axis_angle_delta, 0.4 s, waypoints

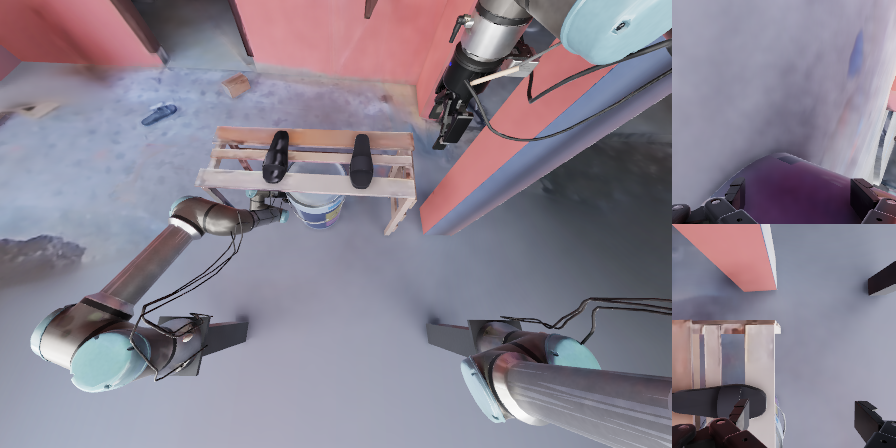R 482 -217 810, 0 1 -100, -100 6 0, 88. L 775 227 55, 31 -76 -57, 47 -39 79, 87. Camera 104 4 1178, 38 1 -92, 1 -100 -1

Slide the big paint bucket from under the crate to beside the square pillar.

right position: 0.0 0.0 0.0; gripper: 8.7
left position: -1.9 -2.7 1.1; rotation: -0.45 -0.01 -0.89 2.6; gripper: 8.8
